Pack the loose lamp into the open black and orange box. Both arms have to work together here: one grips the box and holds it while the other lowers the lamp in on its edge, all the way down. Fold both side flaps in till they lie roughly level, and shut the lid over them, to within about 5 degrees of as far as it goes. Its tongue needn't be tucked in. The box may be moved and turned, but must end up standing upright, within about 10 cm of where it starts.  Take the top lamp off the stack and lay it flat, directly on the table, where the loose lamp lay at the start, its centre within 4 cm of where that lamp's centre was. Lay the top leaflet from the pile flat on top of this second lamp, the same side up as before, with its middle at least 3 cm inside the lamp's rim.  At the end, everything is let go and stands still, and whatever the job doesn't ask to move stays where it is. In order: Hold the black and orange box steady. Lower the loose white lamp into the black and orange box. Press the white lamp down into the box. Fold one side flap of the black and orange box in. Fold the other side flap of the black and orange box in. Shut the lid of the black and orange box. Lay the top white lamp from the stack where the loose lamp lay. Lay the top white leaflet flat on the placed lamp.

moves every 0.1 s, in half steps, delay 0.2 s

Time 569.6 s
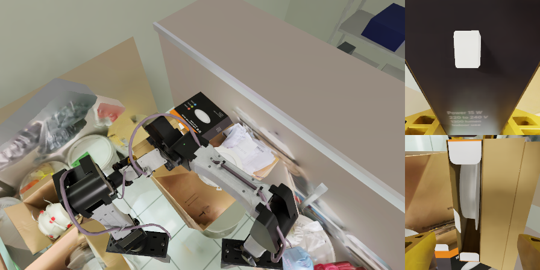C558 R469673342461582541444443560069 L443707351554528579558556441036

R496490493
R495498497
R496502501
R498502502
R498502502
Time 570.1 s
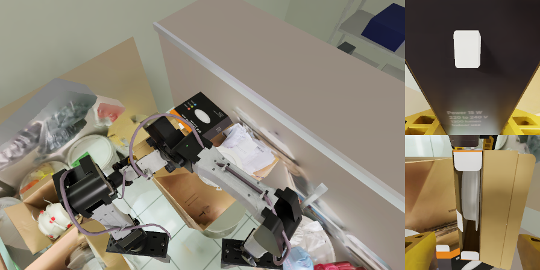C558 R469670340458582539444443560069 L443707351554528579557556441036

R499502504
R499504504
R499504504
R499504504
R499502504
R498502502
R479496525502502500500
R460488545
R462490545502504500500
R466518542
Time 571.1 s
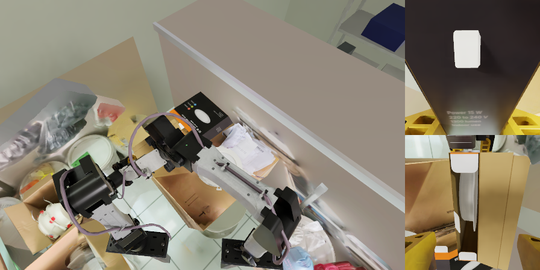C558 R465667342456580540445440559069 L443707351554528579557557441036

R473542538497504495500
R469558545499504494500
R466570550
R492566522
R517556494
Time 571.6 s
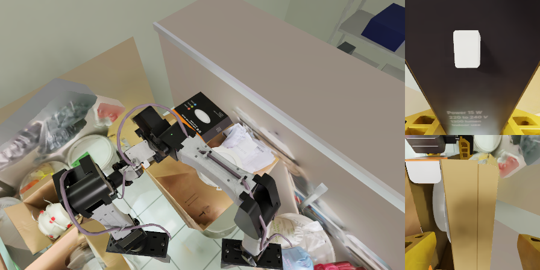C558 R458672349457581540445442560069 L443707351554528579557557441036

R541550471
R549532461505502503500
R556532454
R554544454
R535530472
